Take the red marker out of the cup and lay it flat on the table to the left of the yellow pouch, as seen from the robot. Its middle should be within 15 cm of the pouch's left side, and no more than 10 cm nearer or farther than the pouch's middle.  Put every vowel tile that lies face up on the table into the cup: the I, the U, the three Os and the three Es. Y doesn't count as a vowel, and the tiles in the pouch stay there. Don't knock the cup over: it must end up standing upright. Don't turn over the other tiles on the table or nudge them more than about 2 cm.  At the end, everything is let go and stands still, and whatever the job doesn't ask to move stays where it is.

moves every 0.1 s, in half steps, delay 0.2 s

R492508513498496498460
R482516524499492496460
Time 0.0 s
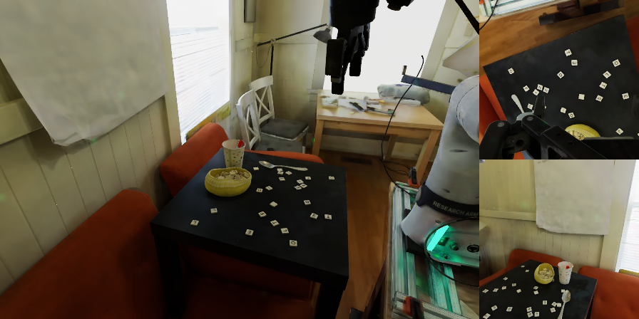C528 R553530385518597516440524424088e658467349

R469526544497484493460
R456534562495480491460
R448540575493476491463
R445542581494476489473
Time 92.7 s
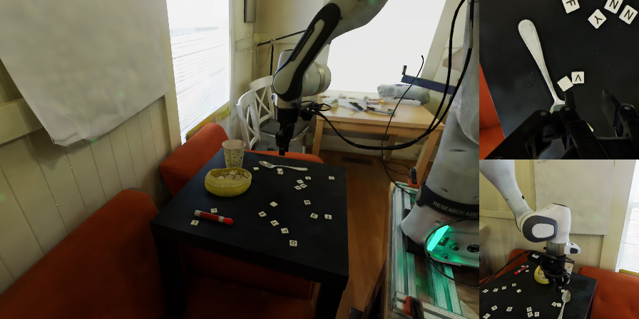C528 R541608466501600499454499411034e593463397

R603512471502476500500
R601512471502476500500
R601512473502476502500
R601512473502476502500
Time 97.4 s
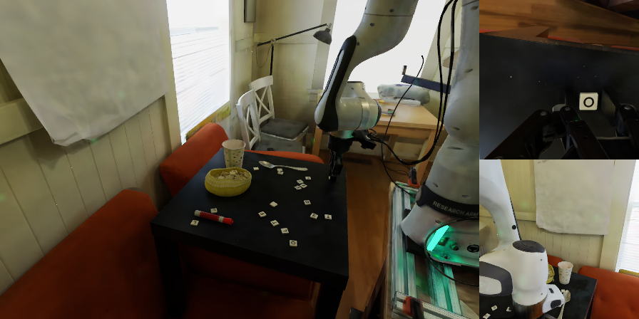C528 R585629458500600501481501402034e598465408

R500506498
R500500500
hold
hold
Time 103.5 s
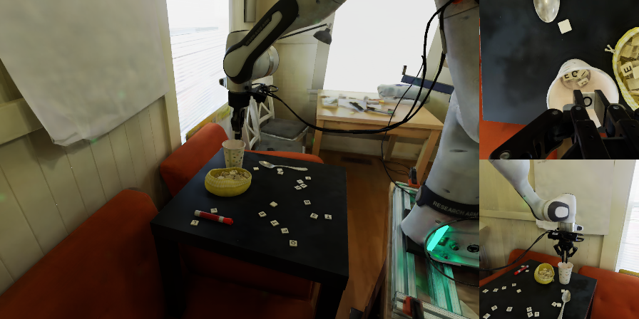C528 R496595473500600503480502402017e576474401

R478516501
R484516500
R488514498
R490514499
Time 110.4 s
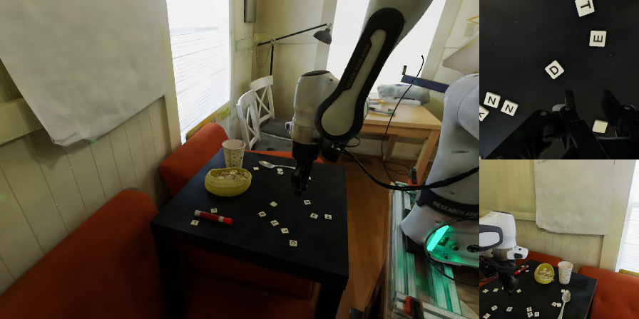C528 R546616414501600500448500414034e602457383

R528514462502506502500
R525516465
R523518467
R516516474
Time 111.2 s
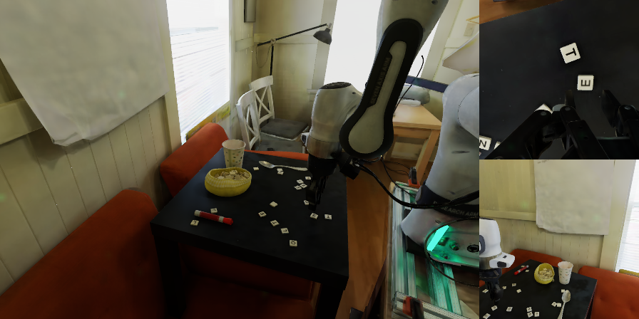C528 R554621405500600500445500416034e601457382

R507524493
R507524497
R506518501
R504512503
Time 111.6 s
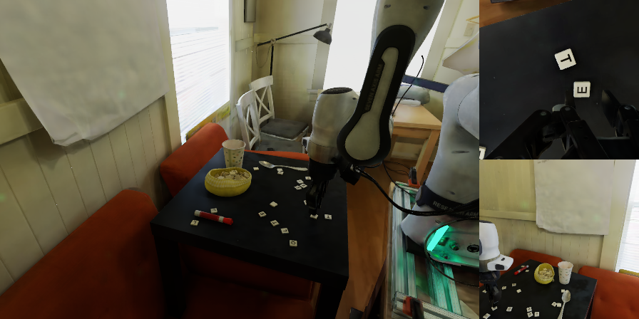C528 R555624403500600500444500417034e597458382

R501506504
R499504504
R497502504
hold
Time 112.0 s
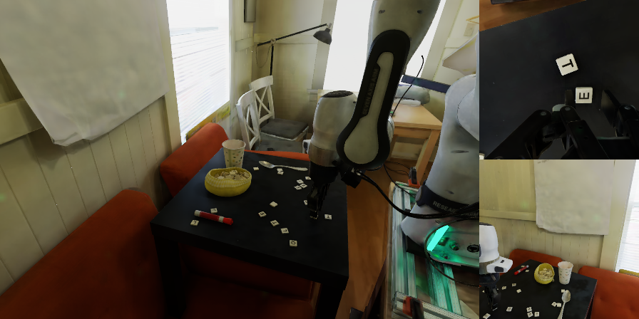C528 R555625403500600500444501417034e595459383

hold
hold
hold
hold
hold
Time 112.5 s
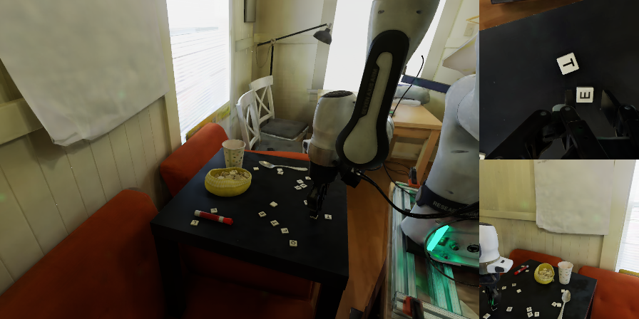C528 R555625403500600500444501417034e595459383

hold
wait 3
R500506498
R500512498
R502516500
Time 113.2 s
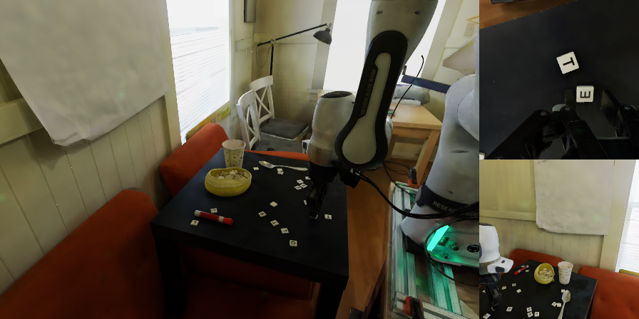C528 R555625403500600500444501417034e594460383

R502516500
R502516502
R500518502
R500514502
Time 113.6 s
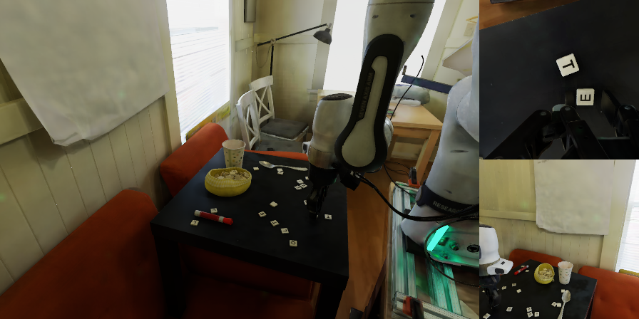C528 R555627403500600500444501417034e592460384

R500510500
R498506500
hold
hold
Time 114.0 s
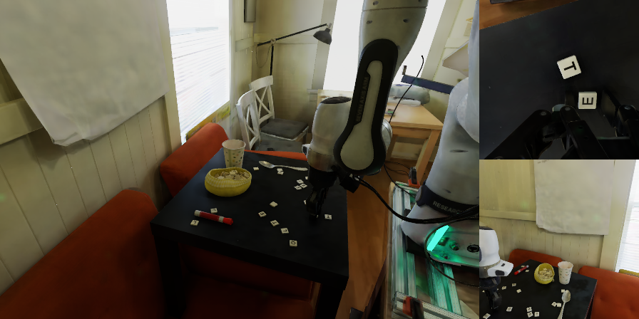C528 R555629403501600500444501417034e590462386

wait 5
R500502500
R500504500
R500504500
R502504500
R500500500
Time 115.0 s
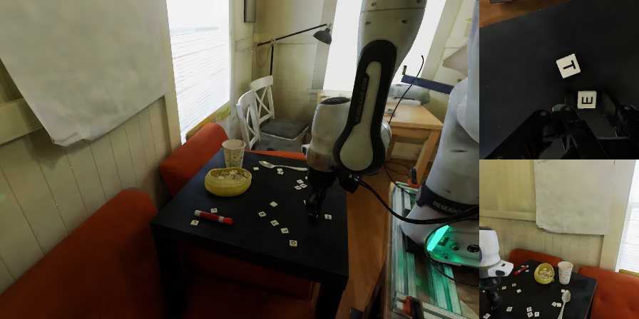C528 R555629403500600500445501417034e589462386

hold
hold
hold
R500498500
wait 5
R502498498500500500466
R502498498500500500466
R502496498500500500469
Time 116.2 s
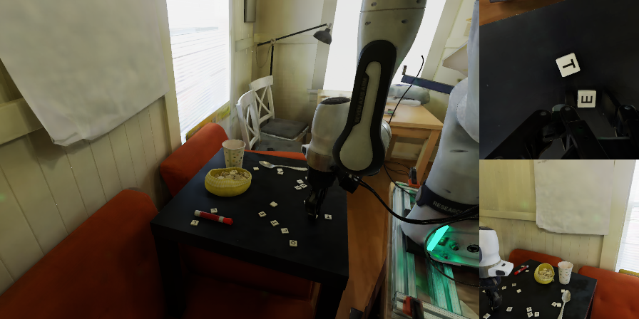C528 R555629403500600501444501417033e589462386

R504494499500500500479
R506488499498500500483
R506488499498502500483
R506488499498500500483
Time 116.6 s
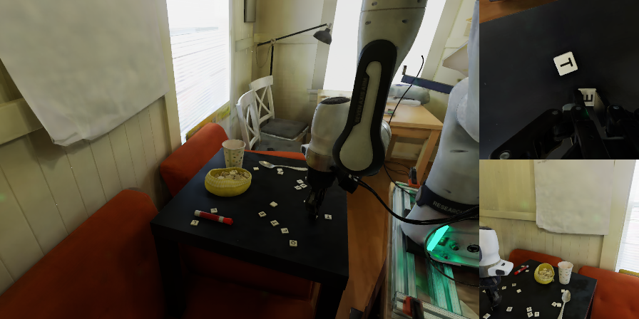C528 R554629403500600501445500417017e589462386

R504488499
R505488497
R503488496
R503488496
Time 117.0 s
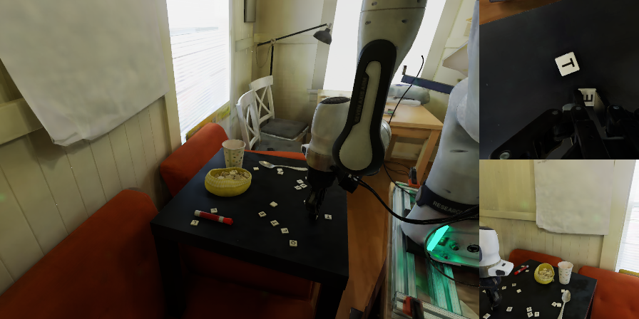C528 R554629403500600501444500417017e589462386

R502464500
R500442502
R485432520
R471430534
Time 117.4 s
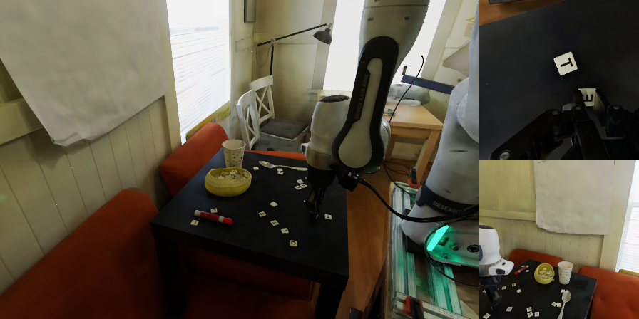C528 R554627403501600499445500417017e592461385

R459440546
R447454557
R442464564
R439472570
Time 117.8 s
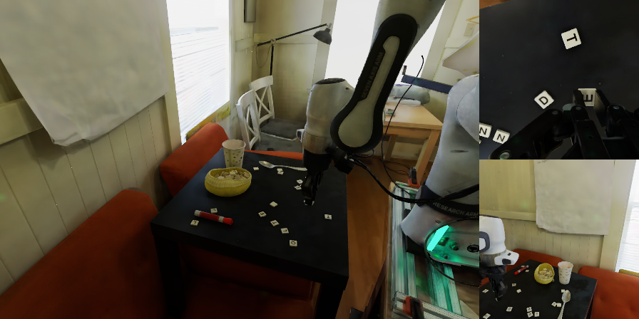C528 R550618408500600499446499416017e603457382

R440476574
R440480578
R439484580
R439488580
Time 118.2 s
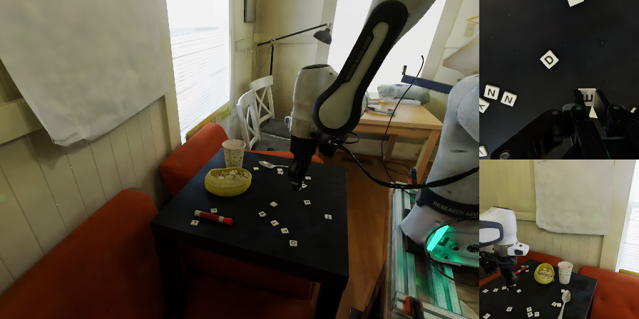C528 R541611417498600499444498417017e605456382

R439492580503500494490
R439494582503500494490
R437496582503500494490
R437496584501498494490
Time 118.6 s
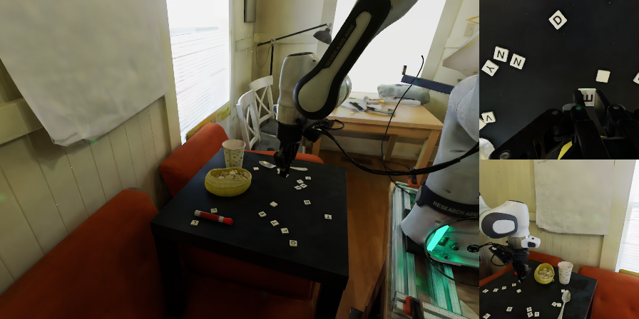C528 R532605426498600499444498417017e603457384

R437498584501498494490
R437498584
R435498583
R433500581
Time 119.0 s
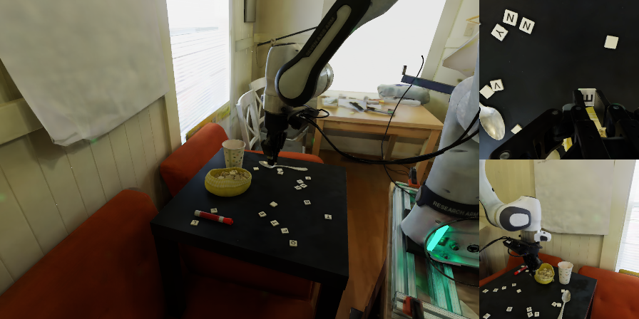C528 R524600437498600500444499417017e599458387

R431500581
R431502581
R429504580
R429506582e422544533
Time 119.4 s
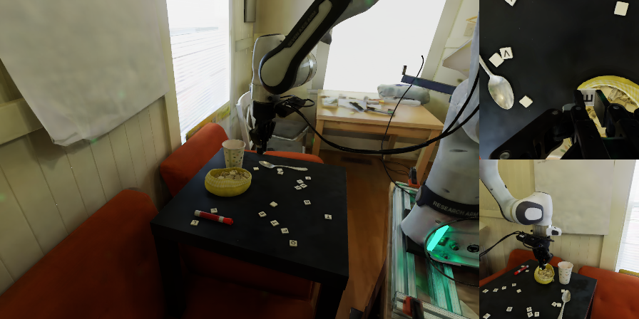C528 R515596447498600500445499417017e594461390

R427512582e420550534
R427516582
R442524560
R445530554
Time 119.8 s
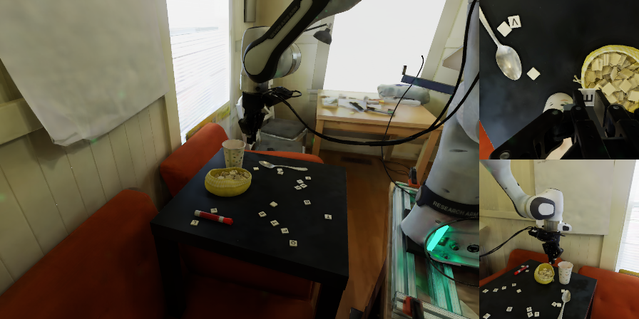C528 R507591458498600500444499417017e588464394

R450534549
R452534549
R459534544
R465536541
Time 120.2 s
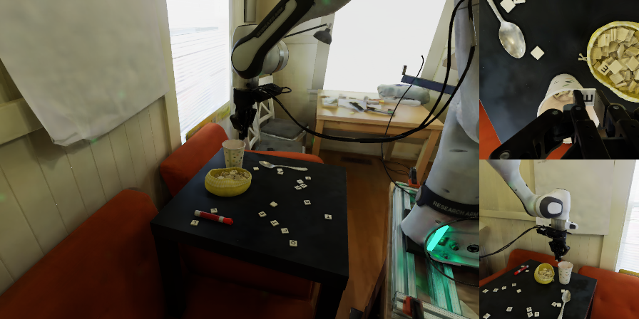C528 R500591464499600500445499417017e583468397

R470538536
R473538530
R475536529
R476536527
